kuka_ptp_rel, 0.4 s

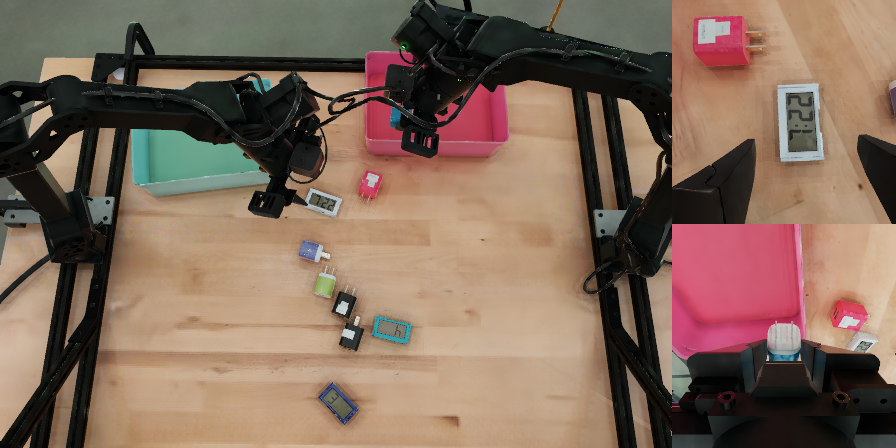R joints -30 108 83 -44 -8 -22, 206 -80 109, 7 36 -93, -99 13 -2, 29. L joints 24 101 62 -27 19 39, 98 79 67, -17 -47 -86, -94 34 0, 53. Camera -224 27 899, 29 0 -96, 2 -100 0

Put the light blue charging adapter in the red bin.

R: PTP_REL {A1 -4.77, A2 7.85, A3 -2.66, A4 17.73, A5 7.99, A6 20.78}
R: GRIP(0.0)
L: GRIP(53.2)
